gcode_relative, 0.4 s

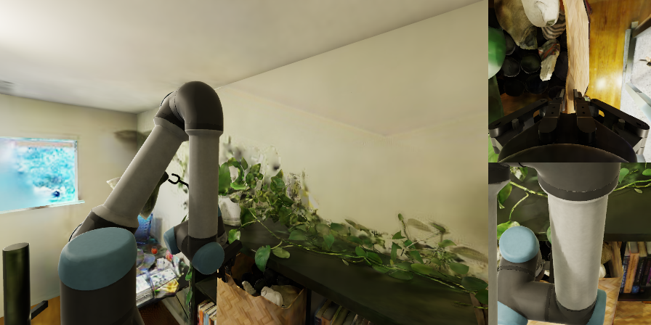R 403 88 -54, 31 0 -95, -95 2 -31, 13. Camera -78 -440 413, 73 69 -5, 69 -72 3

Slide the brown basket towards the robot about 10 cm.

G91 G1 X-3.4 Y0.6 Z0.1 A0.0 B0.0 C0.0 S0.0
